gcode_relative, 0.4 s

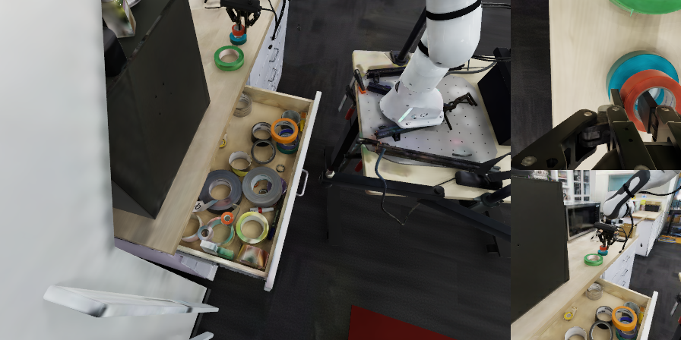R 610 -297 53, 7 -2 -100, 98 -17 7, 16. Camera 479 715 798, 4 -45 -89, -100 -8 0

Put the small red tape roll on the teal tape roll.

G91 G1 X-3.7 Y1.7 Z-2.5 A0.0 B0.0 C0.0 S0.0
